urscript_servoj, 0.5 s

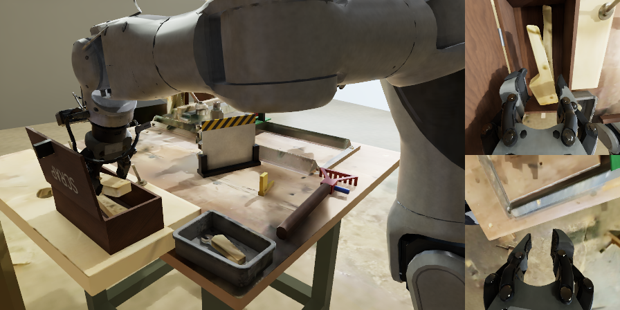R joints -115 62 73 -81 -23 -57 -31, 439 -394 199, 12 41 -91, 96 -28 0, 34. L joints 16 -4 -18 -90 0 1 -62, 435 518 135, 35 -1 -94, -4 -100 0, 45. Camera -155 789 427, 64 -67 -37, -73 -69 0
servoj([-2.0119, 1.0876, 1.2789, -1.4154, -0.4037, -0.9994, -0.5324]) # right
rq_move(184) # right
servoj([0.2809, -0.0761, -0.3204, -1.5729, -0.0021, 0.0196, -1.0806]) # left
rq_move(159) # left

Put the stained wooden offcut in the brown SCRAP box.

rq_move(182) # right
servoj([0.3292, -0.0987, -0.2799, -1.5515, 0.0039, 0.0169, -0.9988]) # left
rq_move(255) # left
